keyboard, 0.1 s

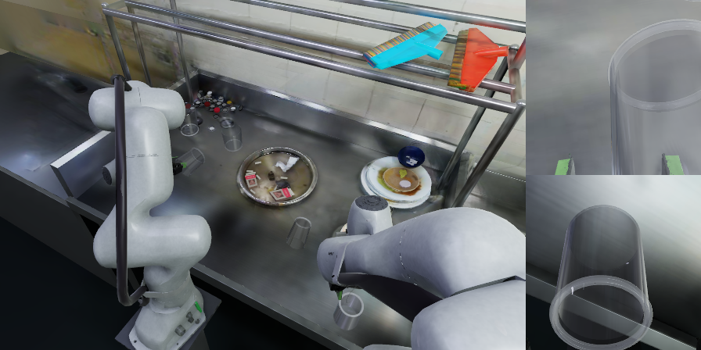R 258 872 440, 7 99 -11, 100 -6 7, 87. L -359 950 1088, 55 42 72, 78 4 -62, 50. Camera 984, 0 69 73, 100 0 0

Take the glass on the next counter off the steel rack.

R> a4 r4 w10 e1 j1 L> r1 x40
